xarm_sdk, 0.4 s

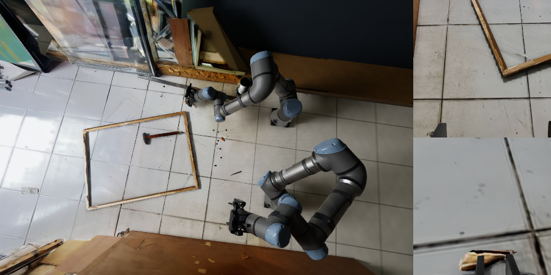R 739 -341 16, 58 -8 -81, -14 -99 0, 22. L 372 372 426, 46 0 -89, 0 -100 0, 87. Camera 505 205 1368, 3 -20 -98, -99 -14 0
right.set_servo_cartesian([739.2, -341.4, 15.6, 179.9, -35.9, -7.7])
right.set_gripper_position(214)
left.set_servo_cartesian([371.8, 371.9, 426.1, -179.8, -27.7, -0.1])
left.set_gripper_position(847)

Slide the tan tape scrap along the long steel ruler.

right.set_servo_cartesian([775.2, -345.7, 15.8, 179.9, -36.0, -7.8])
right.set_gripper_position(215)
